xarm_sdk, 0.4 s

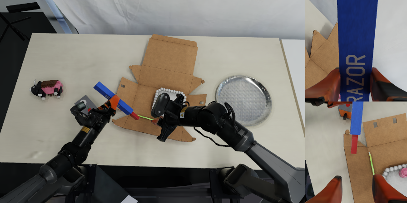R 193 -12 243, 21 60 -77, 92 -40 -6, 39. L 263 151 217, 88 -43 -19, -9 -55 83, 34. Camera -5 -2 885, 37 1 -93, 2 -100 0
right.set_servo_cartesian([192.8, -12.1, 243.3, -175.4, -39.6, 63.6])
right.set_gripper_position(332)
left.set_servo_cartesian([262.5, 151.2, 216.8, 102.7, -31.3, 57.3])
left.set_gripper_position(286)

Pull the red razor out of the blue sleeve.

right.set_servo_cartesian([175.7, 22.1, 341.4, -163.2, -54.2, 43.6])
right.set_gripper_position(339)
left.set_servo_cartesian([239.5, 143.5, 230.1, 99.9, 10.1, 61.4])
left.set_gripper_position(0)
